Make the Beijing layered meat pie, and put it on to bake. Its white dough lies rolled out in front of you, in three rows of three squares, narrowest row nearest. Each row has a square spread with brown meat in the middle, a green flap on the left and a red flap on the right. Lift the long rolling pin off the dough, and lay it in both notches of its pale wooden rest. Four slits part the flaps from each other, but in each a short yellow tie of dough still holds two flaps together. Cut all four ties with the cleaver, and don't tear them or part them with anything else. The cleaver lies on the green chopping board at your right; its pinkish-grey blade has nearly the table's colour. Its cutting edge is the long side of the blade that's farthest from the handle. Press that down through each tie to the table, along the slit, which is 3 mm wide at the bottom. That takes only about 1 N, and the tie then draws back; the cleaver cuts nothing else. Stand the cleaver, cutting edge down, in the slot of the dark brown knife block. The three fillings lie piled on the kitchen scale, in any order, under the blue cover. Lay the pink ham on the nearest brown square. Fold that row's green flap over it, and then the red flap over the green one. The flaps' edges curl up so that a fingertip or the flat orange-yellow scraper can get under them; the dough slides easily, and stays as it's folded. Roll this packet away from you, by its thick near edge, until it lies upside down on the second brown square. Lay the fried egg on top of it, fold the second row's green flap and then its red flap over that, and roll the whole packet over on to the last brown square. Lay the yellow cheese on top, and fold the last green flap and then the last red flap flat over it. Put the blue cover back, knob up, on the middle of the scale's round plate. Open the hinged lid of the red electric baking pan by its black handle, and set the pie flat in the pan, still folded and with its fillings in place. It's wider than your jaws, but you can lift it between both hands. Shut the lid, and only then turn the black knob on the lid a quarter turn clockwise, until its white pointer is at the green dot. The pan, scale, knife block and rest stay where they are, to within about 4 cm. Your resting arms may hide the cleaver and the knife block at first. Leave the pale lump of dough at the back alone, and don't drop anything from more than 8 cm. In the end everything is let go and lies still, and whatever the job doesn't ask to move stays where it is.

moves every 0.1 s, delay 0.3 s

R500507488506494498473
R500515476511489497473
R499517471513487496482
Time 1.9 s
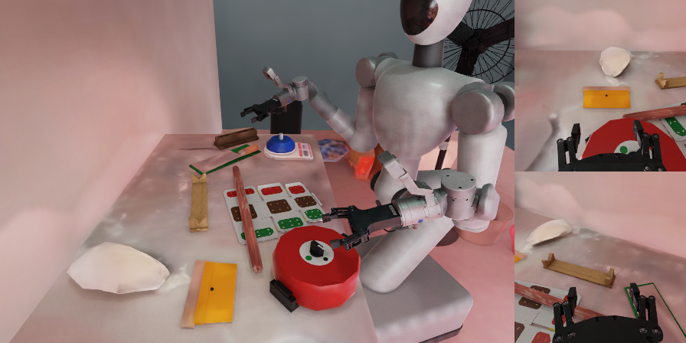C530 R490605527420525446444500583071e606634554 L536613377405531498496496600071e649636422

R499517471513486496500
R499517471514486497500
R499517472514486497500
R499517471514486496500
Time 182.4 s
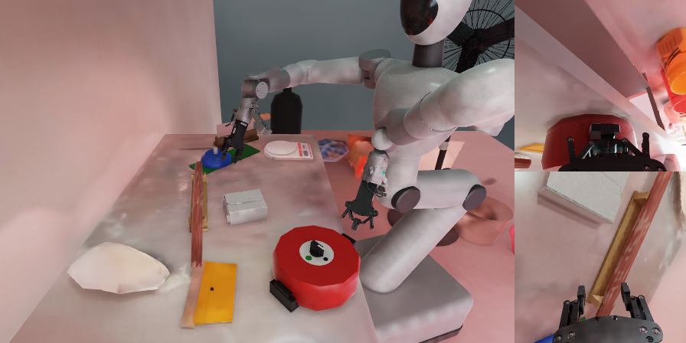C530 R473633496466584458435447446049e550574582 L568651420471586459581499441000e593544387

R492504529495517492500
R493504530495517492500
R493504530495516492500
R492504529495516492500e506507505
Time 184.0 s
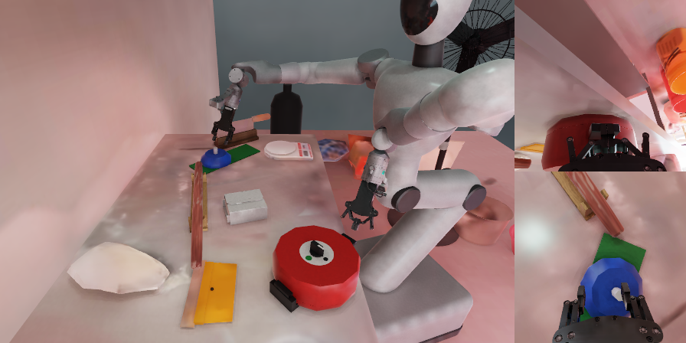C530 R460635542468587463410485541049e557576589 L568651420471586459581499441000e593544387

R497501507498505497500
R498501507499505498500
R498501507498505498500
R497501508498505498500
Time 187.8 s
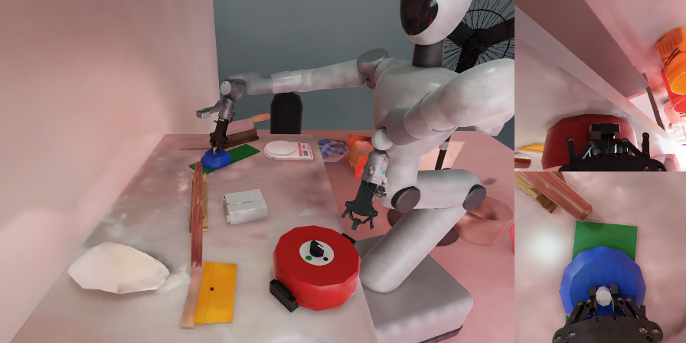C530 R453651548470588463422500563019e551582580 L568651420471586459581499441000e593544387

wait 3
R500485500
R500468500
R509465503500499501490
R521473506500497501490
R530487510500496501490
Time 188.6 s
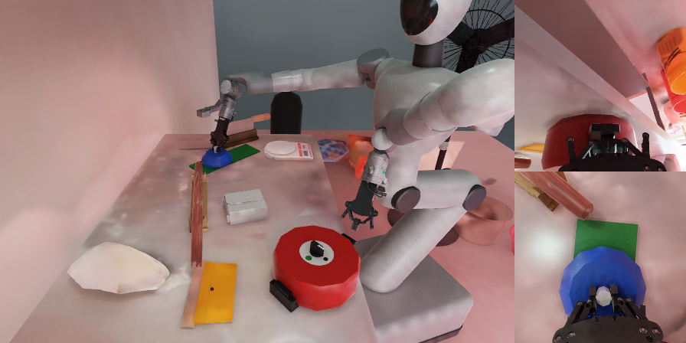C530 R453648549471588463422501563019e552581582 L568651420471586459581499441000e593544387

R533496510500496501490
R535501512500496500490
R523500508500497499490
R523500508501497500490
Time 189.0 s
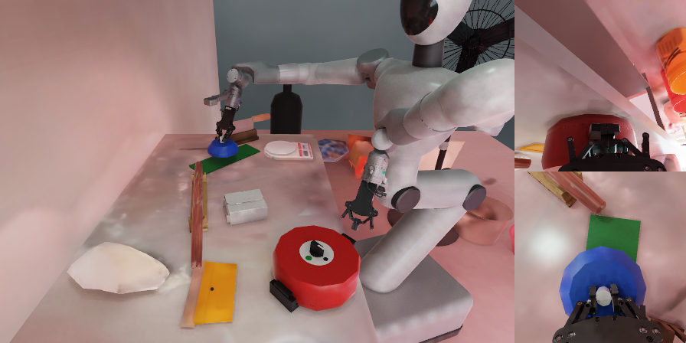C530 R462639551471588462420500560019e559577591 L568651420471586459581499441000e593544387

R530499507500496501490
R534500512500496500490
R522501508500497500490
R522500508501497500490
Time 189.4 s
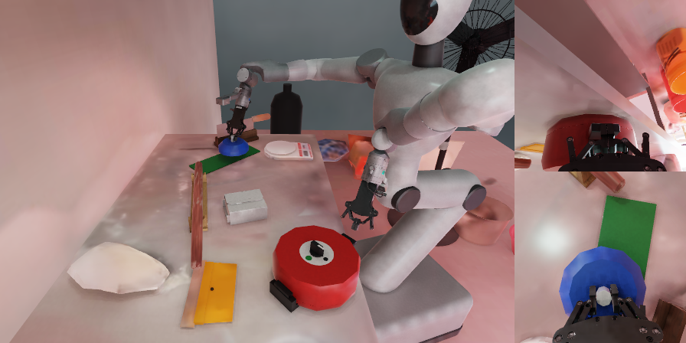C530 R474639555473588460417500556019e568574599 L568651420471586459581499441000e593544387

R530499508500496500490
R535500512500496500490
R523502509
R523502509501497500490
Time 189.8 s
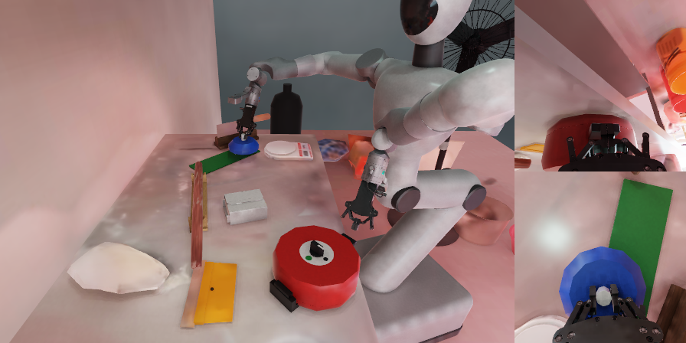C530 R485639558475588459414500552019e577569605 L568651420471586459581499441000e593544387

R530500508500496500490
R535500512501496499490
R523501508
R523501507500497500490
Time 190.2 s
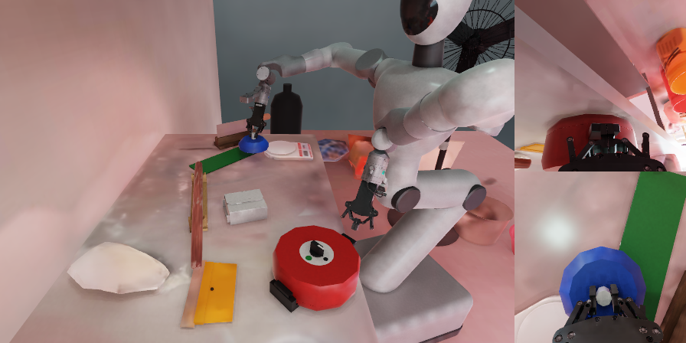C530 R496639562477588458412500547019e586561609 L568651420471586459581499441000e593544387

R530500508499496501490
R536500512500496500490e522469499
R523501508e512478498
R521502508501498499490
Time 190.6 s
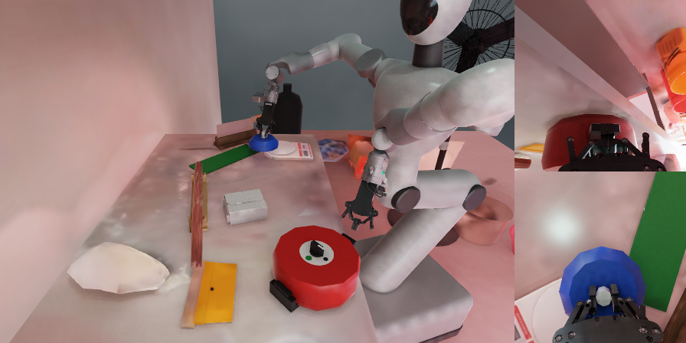C530 R507639566479588457410500543019e594554610 L568651420471586459581499441000e593544387

R522501506500497500490
R522502507
R518501505500498500490
R515501504
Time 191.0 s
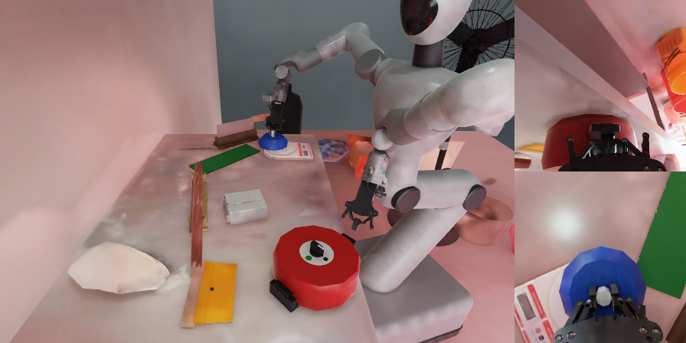C530 R518640569481588456408500539019e600545610 L568651420471586459581499441000e593544387

R510501503
R505504501
R501506500
R501506499
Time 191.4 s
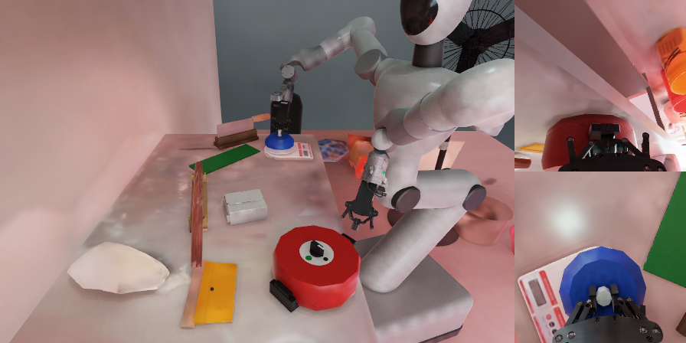C530 R524640572482588456407500537019e604541609 L568651420471586459581499441000e593544387

R500506499500499500490
R500506499e499508502
R500506499e500508502
R499504499
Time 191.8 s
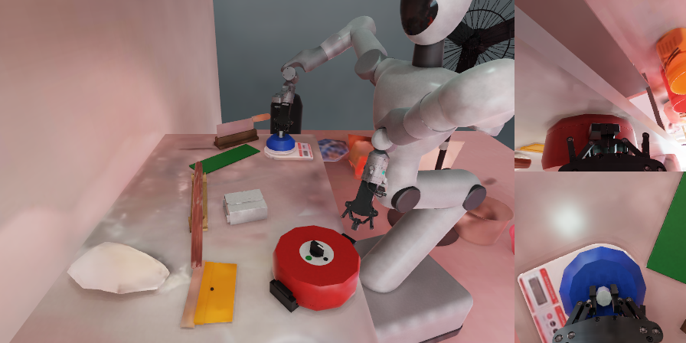C530 R525642572483588456407500537019e604541609 L568651420471586459581499441000e593544387

R498502499500500500526
R498501499500500500526
R499500499500500500520
R499499499500500501505
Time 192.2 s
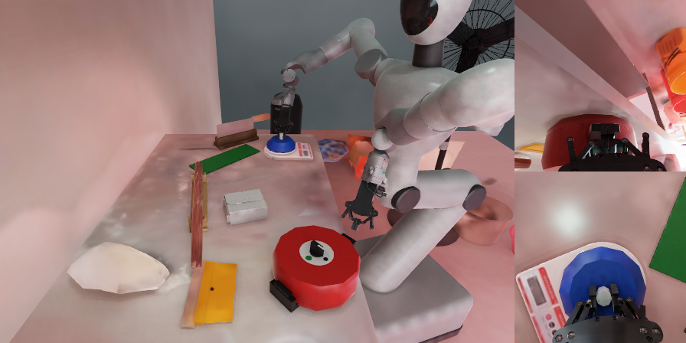C530 R526645572483588456407500536022e604543610 L568651420471586459581499441000e593544387

hold
hold
hold
hold
